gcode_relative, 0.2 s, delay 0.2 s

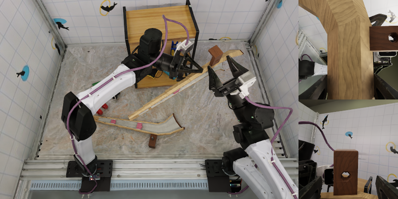R 231 -195 438, 74 46 49, 45 -88 14, 66. L 232 -135 391, -40 -91 -5, -21 4 98, 54. Camera -179 5 951, 49 3 -87, 0 -100 -4

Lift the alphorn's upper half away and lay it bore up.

T1 G91 G1 X4.0 Y2.6 Z3.6 A0.0 B0.8 C0.4 S64.1
T2 G91 G1 X0.0 Y0.0 Z0.3 A0.0 B0.0 C0.0 S40.8
